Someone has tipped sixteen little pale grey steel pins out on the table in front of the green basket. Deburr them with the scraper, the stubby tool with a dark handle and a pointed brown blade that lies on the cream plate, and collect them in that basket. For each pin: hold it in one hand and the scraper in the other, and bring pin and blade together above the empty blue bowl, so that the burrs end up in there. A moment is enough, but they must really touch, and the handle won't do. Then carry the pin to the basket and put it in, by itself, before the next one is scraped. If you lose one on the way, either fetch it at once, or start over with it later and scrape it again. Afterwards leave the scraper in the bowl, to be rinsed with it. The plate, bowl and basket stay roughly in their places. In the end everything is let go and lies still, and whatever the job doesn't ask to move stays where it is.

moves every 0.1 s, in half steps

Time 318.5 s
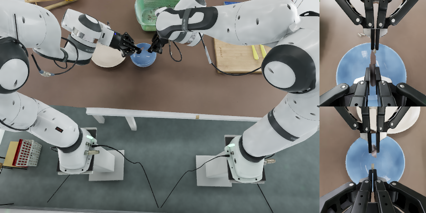C568 R490710408446584498498501600004e587600326 L479711408576564503505500400011e404595317

R472482505503494510497
R470480504500496508497
R474484503500496508497
R480488503500498508497
R484492503498498506497
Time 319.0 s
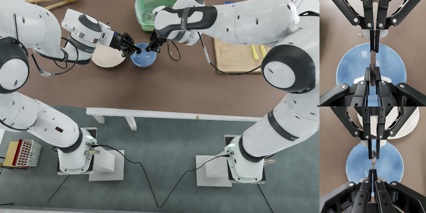C568 R488709408445584498496500600004e587600327 L479711408576564503505500400011e404595317

R486492503498498506497
R486492503498498506497
R486492503498498506497
R486492503498498506497
R486492503498498506497
R488492501498498506497
R490492501
R492492498 L504500498
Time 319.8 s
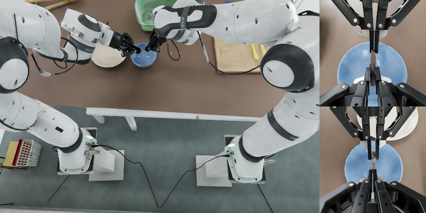C568 R487709408444583498496500600004e587601327 L479711408576564504506500400011e404595317

R492492498 L504500498
R492492498 L504500498
R492492498 L504500498
R492492498 L504500496
R492494498 L504500496
R492494498 L504500496
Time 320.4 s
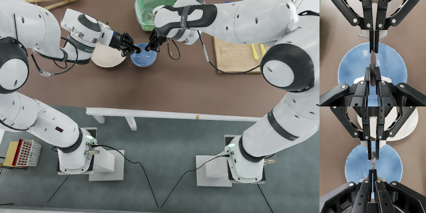C568 R487709408443582498496500600004e587601327 L479711409576564504506500400011e404595317

R492494498 L504502496
R494494498 L504502496
R494494498 L504502496
R510498509498508498497 L504502496
R529500521496518496497 L506502496
R545498548492526492497 L504502496
R560496573491534490497 L504502496
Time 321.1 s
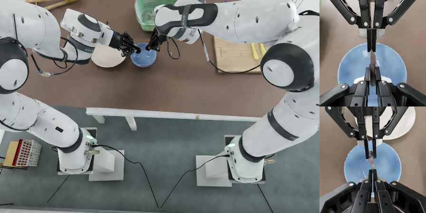C568 R489708411443582499502503600004e587601328 L479711408577564504505500400011e404595317

R563494595493532488497 L504502498
R561498599493528486497
R553502595493524486497 L498502504
R549506594493522488497 L498502504
R547506594493522488497 L498502504
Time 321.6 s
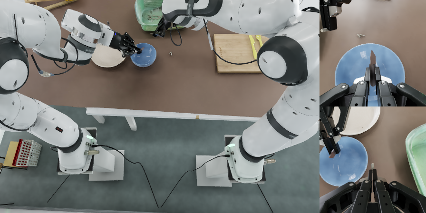C568 R497704429446584506519506598004e588603333 L479711407577564503505499400011e404595317

R547506594493522488497 L498502504
R547504594493524488497 L498502504
R547504594493524488497 L498502504
R547502594493522488497 L498502504
R547504594493522486497 L498502504
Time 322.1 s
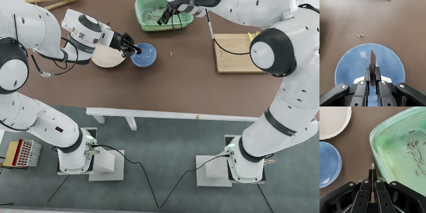C568 R503702446449586510532508594004e587608341 L479711407577564503505499400011e404595317

R545504598493524486497 L498502504
R545506598493524488497 L498502504
R535526596493524488497 L498502504
R527544593495524488497 L498502504
R518556587495524488497 L498500504
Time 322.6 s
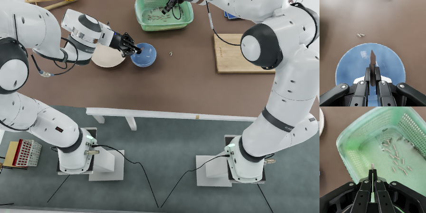C568 R508703463452587513545511589004e585615349 L479711408577564503505500400011e404595317

R504576572495524488497
R491586557495524488497
R484588543497522486497
R486568533501518488497
R489558527503518488497
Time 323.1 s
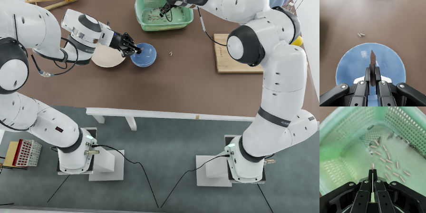C568 R505716470455588514555514583004e580625357 L479711408576564504505500400011e404595317

R495546524503518488497
R501540522503518488497
R503536520503516488497
R505532518503516490497
R507530516503516490497
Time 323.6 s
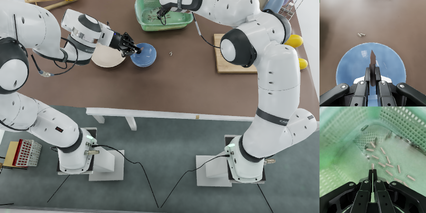C568 R501724473457589517562515577004e577630360 L479711408576564504505500400011e404595317

R509526516503516488497
R509524514503518488497
R507524514503518488497
R507522514505516490497
R509518512505512490517
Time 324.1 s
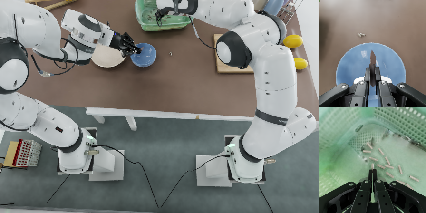C568 R500727474460589519568515571004e574632360 L479711408576564504505500400011e404595317

R513512511505508490517
R517508511505506490517
R517504511505504490506
R516506509505504490500
R514506507505504490500
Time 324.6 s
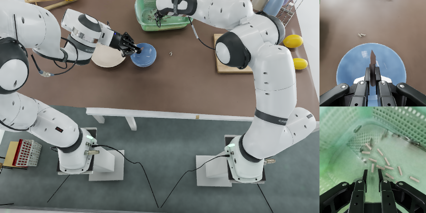C568 R500727474460589520569515571021e574633360 L479711408576564504505500400011e404595317

R514506507505504490500
R514506507505504490500
R514506507505504490500
R514506507505504490500
R512506505504504492500
R508506502502502494500
R506504500
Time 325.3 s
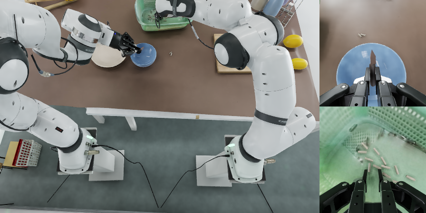C568 R501728475464591522571511570021e573633360 L479711408576564504505500400011e404595317

R506502500
R506502500
R506500500
R504500500
R504500500
R504500500
R504500500
R504500500
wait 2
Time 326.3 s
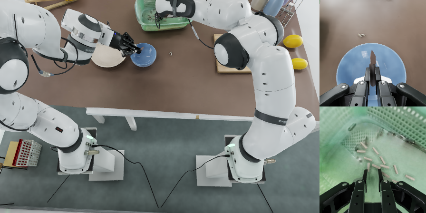C568 R502728475465591522571510570021e573632359 L479711408576564504505500400011e404595317

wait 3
R513466489488508507500
R527434481477516511500
R542394468467522516500
R552362457459524520500
R551358431457524520500
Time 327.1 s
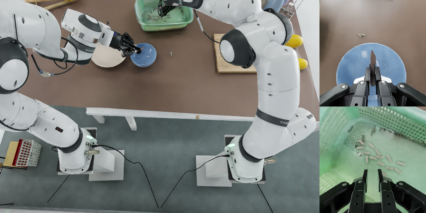C568 R508716473463592514578523558021e577627358 L479711408576564504505500400011e404595317

R545368406457524520500
R528410386461522518500
R516450373465520518500
R507480367467518516500
R503494396475512513500
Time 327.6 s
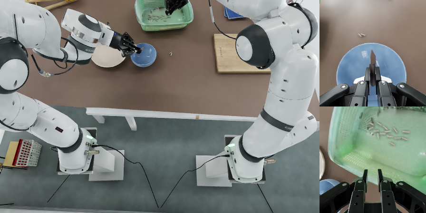C568 R513702458457590501583539540021e584615349 L479711408576564504505500400011e404595317

R503494396475510511500
R505490394473512513500
R504486382471514514500
R505482404479510511500
R505480400477512511500
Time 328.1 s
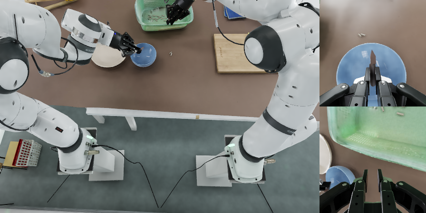C568 R515703443455589492585546527021e587609343 L479711408576564504505500400011e404595317

R505480394475514511500
R506482382471514514500
R505484404479510511500
R505494406476514509500
R503504406472518507500
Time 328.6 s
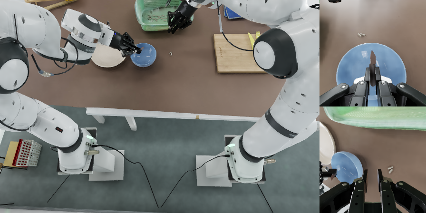C568 R516704429452586483586550512021e589604337 L479711408576564504505500400011e404595317

R502504420476514507500
R501516434486516491500
R501520444493516478500
R498514456499512480500
R494518464503512478500
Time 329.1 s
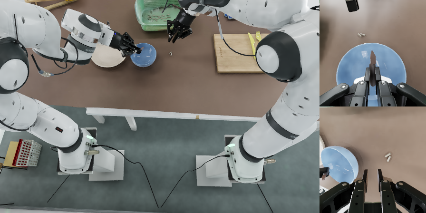C568 R516709421459589480591541499021e589603334 L479711408576564504505500400011e404595317

R498520470505510478500
R505520476505510478500
R505518478505510482500
R503510482503506488500
R505508486503506488500
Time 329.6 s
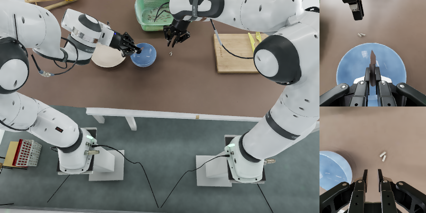C568 R516713418471594484596528494021e587603332 L479711408576564504505500400011e404595317

R505508488505508486500
R505512488505508482500
R503516486505508480500
R501512488505506484500
R500510492504504492500
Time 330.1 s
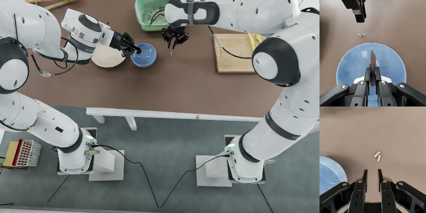C568 R517715417482598488598517489021e586603331 L479711408576564504505500400011e404595317

R500506494
R504506496
R504504498
R502504496
R500504496
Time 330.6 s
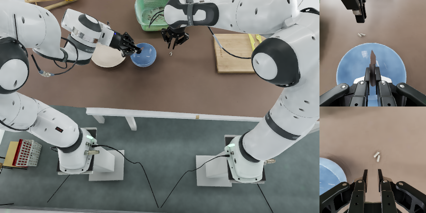C568 R517716417483598489598516488021e585603331 L479711408576564504505500400011e404595317

R500504494
R500504494
R500504494
R500504494
R500504494
R500502494
R500500496
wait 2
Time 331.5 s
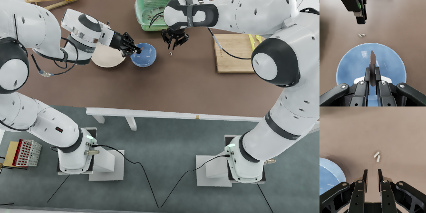C568 R517716417483598489598516488021e585603331 L479711408576564504505500400011e404595317

hold
R502496498
R502496498
R502496498
hold
R502496498
R502496498
R502496498
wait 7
R500522498504500494500
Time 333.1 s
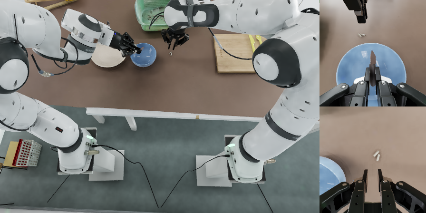C568 R517716416483598489598516489021e586602331 L479711408576564504505500400011e404595317

R500540496507500488500
R500542496507502488500
R494546494507504486500
R494544498507504486500
R494542502507504486500
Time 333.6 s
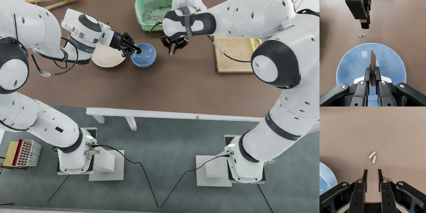C568 R518721415489599493599511491021e584603330 L479711408576564504505500400011e404595317

R494540504505504488500
R494532506505504490500
R494530508505506490500
R496528508507506488500
R496530508507506488500
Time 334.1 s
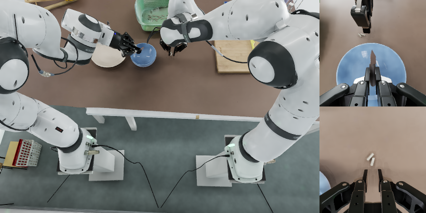C568 R518726414495600497599505491021e583603331 L479711408576564504505500400011e404595317

R494530506507504488500
R494526508505504490500
R495520510504504494500
R495516510504504496500
R495512512502506496500
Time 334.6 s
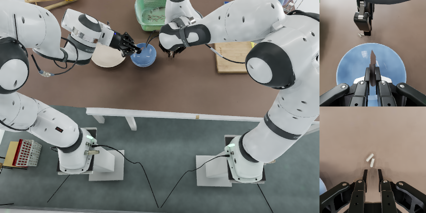C568 R518728414498600499600502491021e581604331 L479711408576564503505500400011e404595317

R495512510502506496500
R495512510502504496500
R495512510502504496500
R495512510502504496500
R495512510502504496500
R495512510502504496500
R495512510502504496500
R492510508
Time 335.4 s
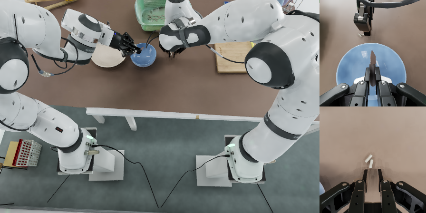C568 R519729414500600500600500490021e581604331 L479711408576564503505500400011e404595317

R490508509
R492504508
R494500508
R496498508
R496498508
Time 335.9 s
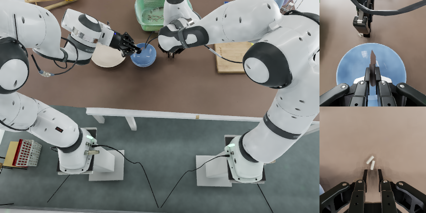C568 R518729414500600500599500490021e580605332 L479711408576564503505500400011e404595317

R496498506
hold
hold
R500504500
R500508500
R500510500
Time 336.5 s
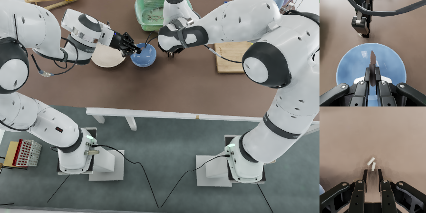C568 R518730415500600500599500489021e580605332 L479711408576564503505500400011e404595317

R500512500
R500512502
R498512502
R498508502
R498504502
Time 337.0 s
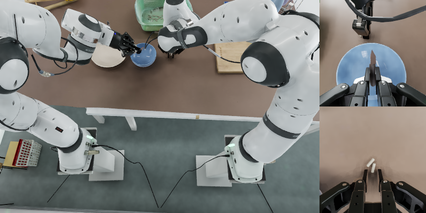C568 R518731415500600500599500489021e579606333 L479711408576564503505500400011e404595317

R500504500
R500504500
R500504500
R500504500
R500504500
R500504500
R500504500
R500504500
R500504500500500500486
R500506500500500500486
R500504500500500500480
R502504498498500500493
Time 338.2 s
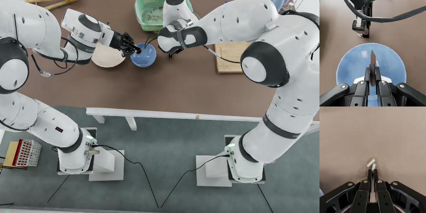C568 R517731415500600501599500490007e579606333 L479711408576564503505500400011e404595317

R504504498498500500494
R504504498
R504496498
R504490498
R502478496498486504496
R502466496499470510496
R498456494499458516496
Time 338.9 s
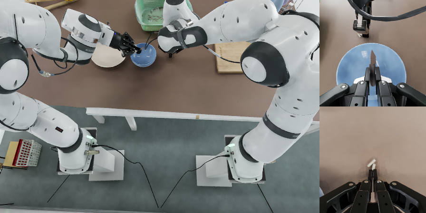C568 R517731416499600501600501497005e580605333 L479711408576564503505500400011e404595317

R495446490499452520496
R491438484499450522496
R491436478501450524496
R491438472501450524496
R490442468503450524496
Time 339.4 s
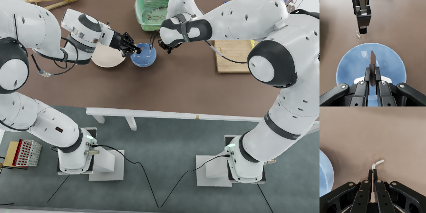C568 R514724417488599500595511528005e583603331 L479711408576564503505500400011e404595317

R490444466505450524496
R488444467507450524496
R486448467507450524496
R484450467509450524496
R480454467509450524496
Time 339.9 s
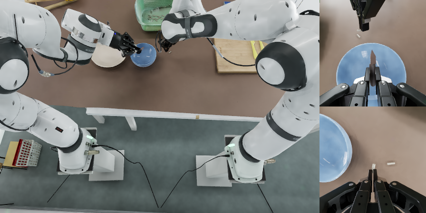C568 R510718415477597500580519557005e586601328 L479711408576564503505500400011e404595317

R478456467511450523496
R474462467513450523496
R474464467515450523496
R472468469515452521496
R472470469517452521496
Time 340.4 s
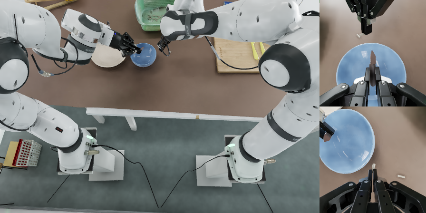C568 R504715413466594499558522578004e587600327 L479711408576564503505500400011e404595317

R471470471517452523496
R471472473519452523496
R471472475519454523496
R471474477521454523496
R469476480523454523496
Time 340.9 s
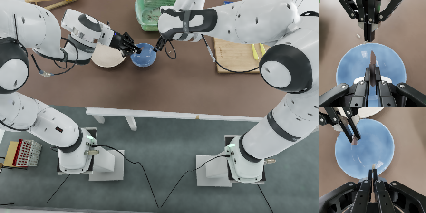C568 R497713410456590498530517594004e587600326 L479711408576564503505500400011e404595317

R469480484523454523496
R467482486525456523496
R467484488523460521496
R475488489517470517496
R478486491511480513496
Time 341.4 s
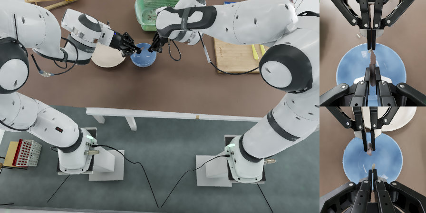C568 R491711409447584498502503600004e586601327 L479711408576564503505500400011e404595317

R480482493509486512496
R478478495507490510496
R480478495505492510496
R478476497502494508497
R476474497500496508496
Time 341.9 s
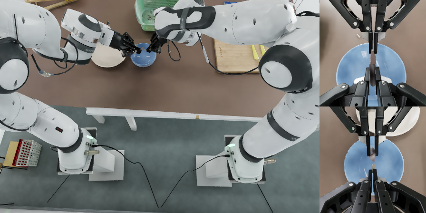C568 R489710408445584498497500600004e586601327 L479711408576564503505500400011e404595317

R480476499500496508497
R484480497500496506497
R488484497500496506497
R490484495498498506497
R490484495498498506497
R490484497498498506497
R490484495498498506497
R490484495498498506497
R492484494498498506497
R492484494498498506497
R492484494498498506497
R492484494498498506497
R492484494498498506497
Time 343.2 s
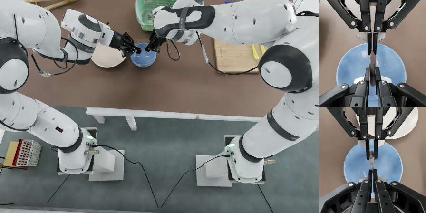C568 R488709409445583498497500600004e586601327 L479711408576564504505500400011e404595317

R492484494500498506497
R492486494500496504497
R492486494
R492488494
R492488492
R492488492
R492488492
R492488492
R492488492
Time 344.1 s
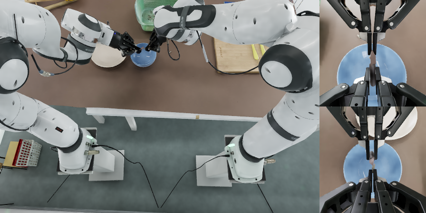C568 R488709409444583498497500600004e586601327 L479710408577564504505500400011e404595317

R510490505504494500497
R527492517510492497497
R540490544514492495497
R552490569516492491497
R549494564514496491497
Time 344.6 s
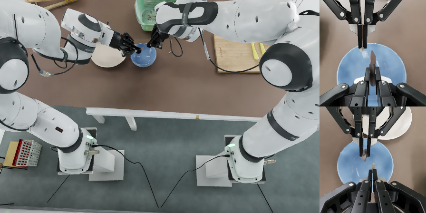C568 R490707414444583501492493599004e587601328 L479710408577564503505499400011e404595317

R546500572511496489497
R540506578509494488497
R539508592509494488497
R530514575507496490497
R530518581507496490497
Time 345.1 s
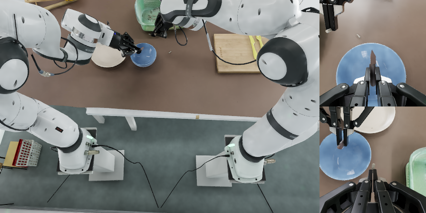C568 R495703427446584505490487599004e587603332 L479711408577564503505499400011e404595317

R530518585507494488497
R535514596509494488497
R530514577507496488497
R532514582507496488497
R532514586509494488497
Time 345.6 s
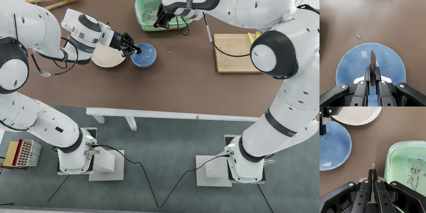C568 R498702440449585508486483598004e586607339 L479711408577564503505499400011e404595317

R533512596509494488497
R530516577507494488497
R530518581507494488497
R530518587509494488497
R533516598511494485497
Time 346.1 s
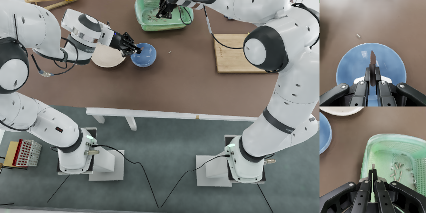C568 R501701454451586511483478596004e585612346 L479711408576564504505500400011e404595317

R530518579507496488497
R522534581507496488497
R516548583509494486497
R513560591511494483497
R500580582511492483497
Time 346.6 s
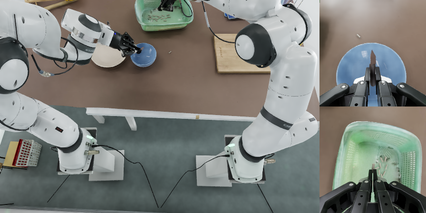C568 R503703468454588514479474594004e583619353 L479711408576564504505500400011e404595317

R490596571511492483497
R483602555511492483497
R484584541511496485497
R486572537513496485497
R492560530513496485497
